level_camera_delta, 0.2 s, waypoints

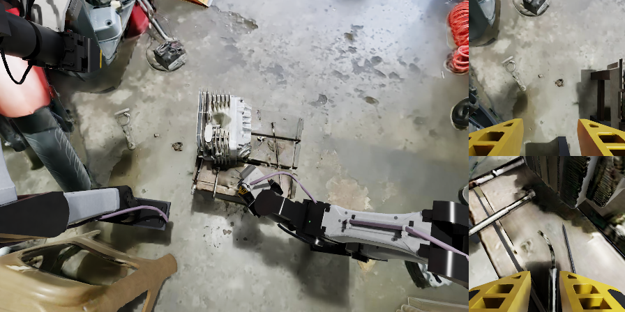R 35 689 120, -56 65 52, 69 2 72, 20. L -308 414 337, 5 88 47, 99 2 -14, 40. Camera 1054, 0 96 29, 100 0 0

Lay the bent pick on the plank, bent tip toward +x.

R496506504500502502501 L500500500500500500501
